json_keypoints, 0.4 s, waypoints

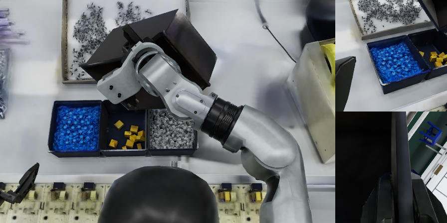R 423 92 297, 70 39 -60, 31 59 75, 8. L 221 292 217, 91 -32 -28, -32 -95 5, 82. Camera 0 -2 882, 45 3 -89, 5 -100 -1
{"right": {"points": [338.5, 44.7, 368.2, 418.3, 83.8, 286.3, 426.9, 100.0, 307.1]}, "left": {"points": [112.1, 330.3, 250.7, 204.4, 243.6, 219.8, 237.1, 339.9, 215.2]}}

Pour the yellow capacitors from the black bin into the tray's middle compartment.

{"right": {"points": [343.3, 36.6, 371.5, 424.4, 76.3, 291.9, 431.4, 87.2, 307.0]}, "left": {"points": [112.1, 330.3, 250.9, 204.4, 243.6, 219.9, 237.2, 339.9, 215.4]}}
